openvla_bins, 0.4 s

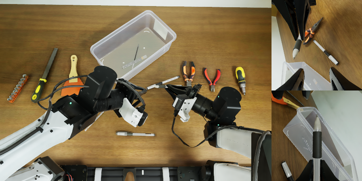R 114 -9 655, -81 -47 34, 30 -84 -46, 10. L 17 14 621, 75 -10 65, -35 78 52, 32. Camera 747, 1 -36 -93

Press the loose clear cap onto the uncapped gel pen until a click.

128 129 128 128 128 127 0 119 142 156 53 121 64 88
